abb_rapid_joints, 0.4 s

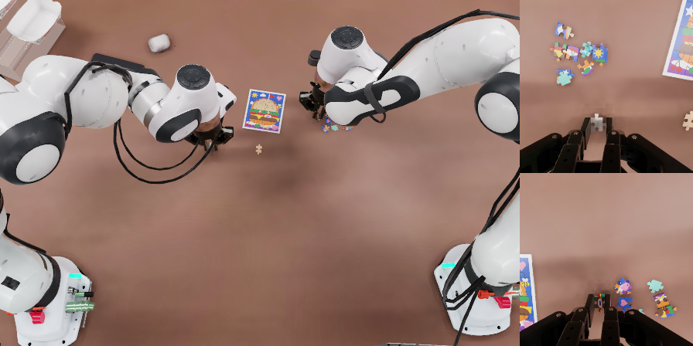R joints 13 29 23 -123 -15 151 55, 452 -171 26, 1 6 -100, -15 -99 -6, 17. L joints -34 24 -14 -129 8 152 -52, 363 131 29, -1 -1 -100, -1 -100 1, 20. Camera -187 17 1302, 34 -1 -94, -3 -100 0
T_ROB_R: MoveAbsJ [12.8,29.3,22.7,-122.6,-14.6,150.8,54.9], vmax, fine, tool0;
T_ROB_R: g_MoveTo 17.3;
T_ROB_L: MoveAbsJ [-34.3,24.2,-13.5,-129.4,7.8,152.4,-51.8], vmax, fine, tool0;
T_ROB_L: g_MoveTo 19.5;

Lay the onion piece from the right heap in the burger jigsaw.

T_ROB_R: g_MoveTo 17.2;
T_ROB_L: MoveAbsJ [-29.2,24.9,-18.0,-128.8,14.8,151.0,-24.7], vmax, fine, tool0;
T_ROB_L: g_MoveTo 19.1;
